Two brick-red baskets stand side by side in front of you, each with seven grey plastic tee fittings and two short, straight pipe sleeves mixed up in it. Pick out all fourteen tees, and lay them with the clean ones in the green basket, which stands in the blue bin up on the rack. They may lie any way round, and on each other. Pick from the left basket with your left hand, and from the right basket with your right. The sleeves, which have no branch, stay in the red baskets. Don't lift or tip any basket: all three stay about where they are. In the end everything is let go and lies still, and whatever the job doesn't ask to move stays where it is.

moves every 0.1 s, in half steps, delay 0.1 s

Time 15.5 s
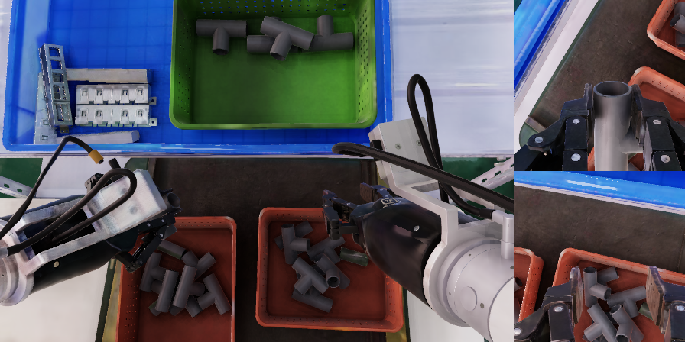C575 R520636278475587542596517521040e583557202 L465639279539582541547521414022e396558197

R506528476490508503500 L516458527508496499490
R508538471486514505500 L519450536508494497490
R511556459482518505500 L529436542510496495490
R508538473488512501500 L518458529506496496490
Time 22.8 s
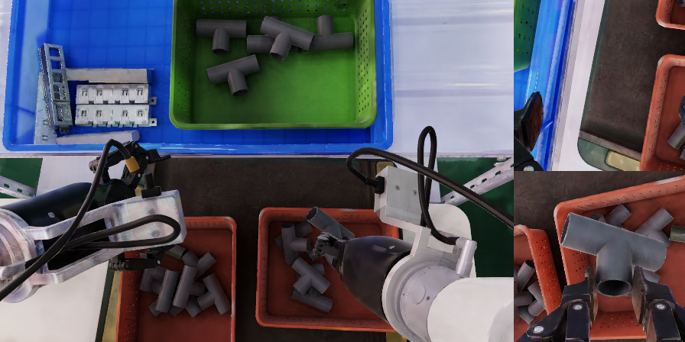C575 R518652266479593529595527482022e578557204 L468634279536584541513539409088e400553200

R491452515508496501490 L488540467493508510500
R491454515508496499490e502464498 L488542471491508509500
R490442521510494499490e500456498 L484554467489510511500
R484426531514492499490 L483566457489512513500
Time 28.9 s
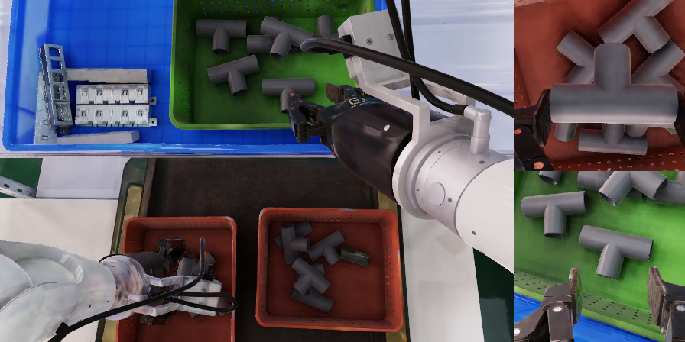C575 R510621307466573559593517532041e577550205 L459689252515599507481510402076e416572207

R507494464496494498500 L507454519504492494490
R510506445494492498500 L512442521505486490490
R517506437492492497500 L520428532509484487490
R511502463494496500500 L510454521507490492490
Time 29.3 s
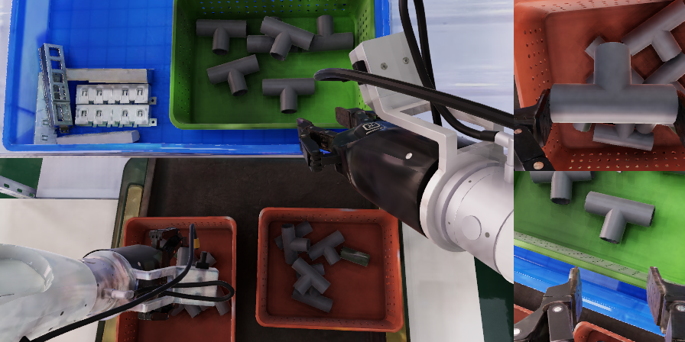C575 R512621298465576555592517536041e582548202 L461678256520597513490515402076e412567206

R507510464496496500500 L509456519505490492490
R510522453494492500500 L514444521505486490490
R516534443492492497500 L518430531509484487490
R511522465494496500500 L512454521507490490490
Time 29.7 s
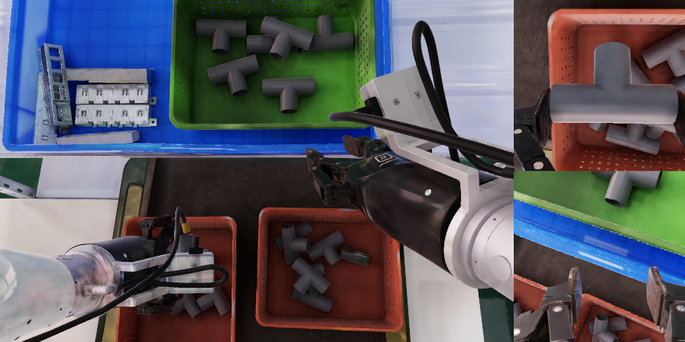C575 R515624289463578550590518539041e588548200 L464668260525595518500519402076e408563205

R506526468494494500500 L510454521505490490490
R511538461492492499500 L516442523505486488490
R514546451492492499500 L520428532507484486490
R508528469494496500500 L511454519505490492490
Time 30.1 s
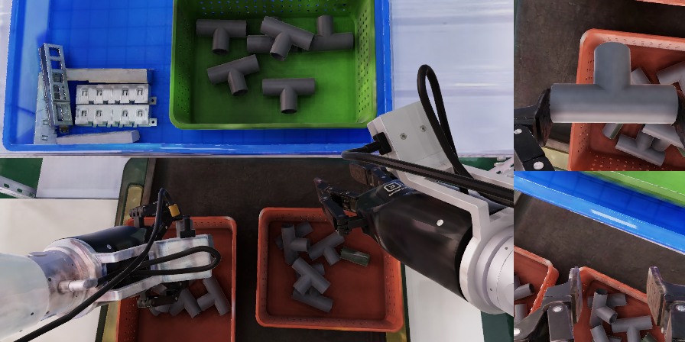C575 R517630282461580545589519543041e592551197 L468657265530592524511522403076e405560203

R506530472496494500500 L512456521505490490490
R509540467494492500500 L518444525505486486490
R513552459492492499500 L522430534507484484490
R506532474494496500500 L514454523505490490490
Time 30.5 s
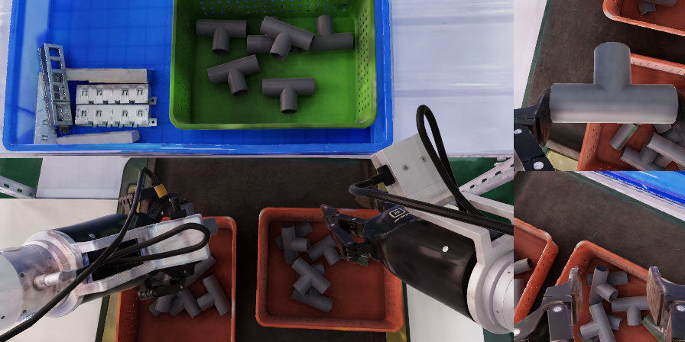C575 R519637276460582541587520546041e595554195 L470648269534590529520523405076e403557202

R506534474496496500500 L514456525505490488490
R506544468496492502500 L520448532505484484490
R513556461494492502500 L525436542509482483490
R513556463494494502500 L526440548509484483490e496506498
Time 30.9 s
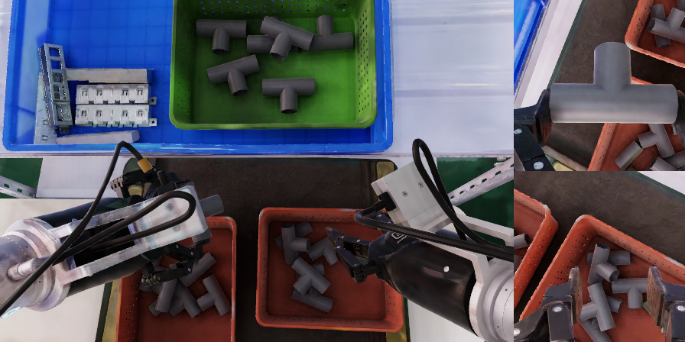C575 R521647269458583536584521550041e598559193 L475637275539584536533524409076e402555201

R511558465494492500500 L526446552509482481490e500512500
R509554465494492500500 L525462544505482482490
R509554465494494502500 L524472548505486482490
R511558463496494502500 L528470560507484481490
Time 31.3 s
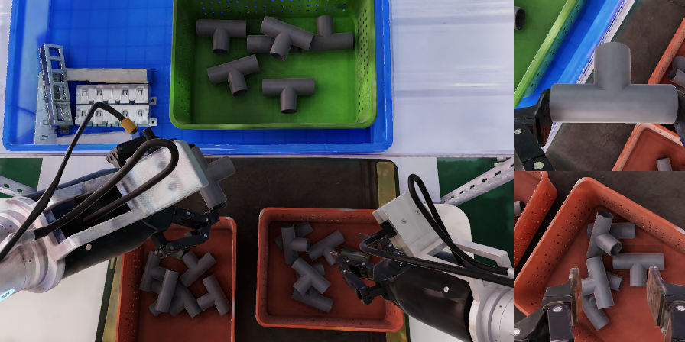C575 R524658262456585530581523554041e600565190 L480627285545577546547523415076e402556201

R511554467496494502500 L526476556507484483490
R509552467496494500500 L528484556507486483490
R507554466496494502500 L527490562507484481490
R509554465496492502500 L527494562507484481490
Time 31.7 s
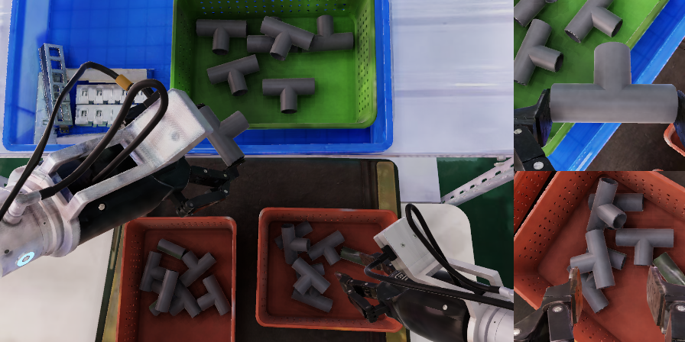C575 R526669255454585526578524558041e602571186 L485621298548568555560521423076e404560202

R508552469494496502500 L527500562507486481490
R502544476496496502500 L526504558505488482490
R498538480 L520508550505490484490
R497530484498498502500 L519504540505492488490
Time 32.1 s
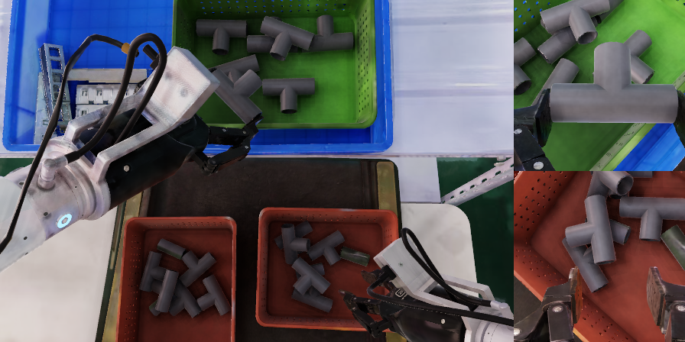C575 R528680249453586522575526560041e602576184 L490621310550559563569516430076e407566204

R497526492 L514506533503494490490
R492520495 L514502527503496492490
R488516497 L510502523501496492490
R492514499500498500500 L509502517500496494490
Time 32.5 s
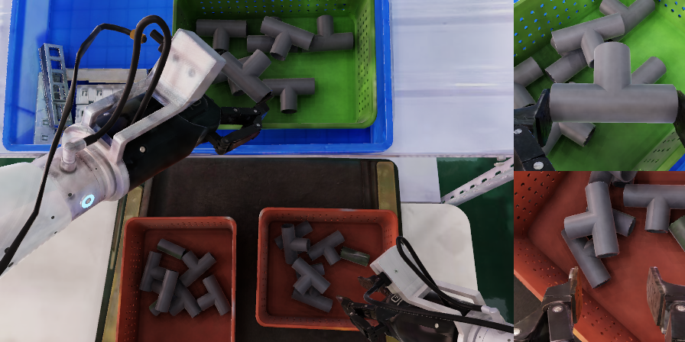C575 R527685248452586521575527561041e601579183 L493621317551554567573513433076e410569205

R496512500 L507502515502496494490
R494510498 L507502515
R494512498 L505502514500498496490
R494512498 L505498516500496494490
